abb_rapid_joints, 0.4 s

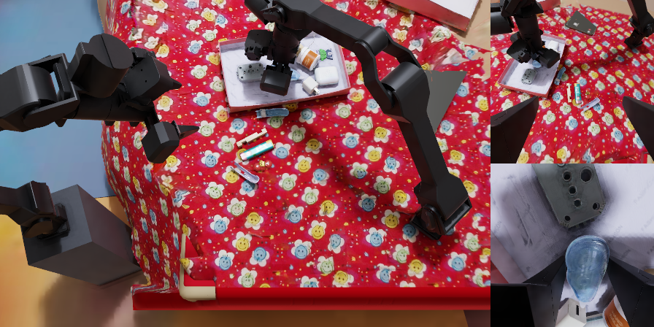R joints -9 135 117 -68 0 -33, 355 -96 41, 5 4 -100, 96 -26 3, 36. L joints 2 70 74 -45 1 0, 131 87 285, 27 -70 -66, -93 -38 2, 86. Camera -217 -28 934, 35 2 -94, 0 -100 -2
T_ROB_R: MoveAbsJ [-8.9,135.2,116.7,-67.8,0.1,-33.2], vmax, fine, tool0;
T_ROB_R: g_MoveTo 35.7;
T_ROB_L: MoveAbsJ [1.5,69.7,74.1,-45.5,1.0,-0.5], vmax, fine, tool0;
T_ROB_L: g_MoveTo 86.0;

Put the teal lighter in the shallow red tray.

T_ROB_R: MoveAbsJ [-8.9,135.0,118.8,-70.1,0.1,-33.2], vmax, fine, tool0;
T_ROB_R: g_MoveTo 51.1;
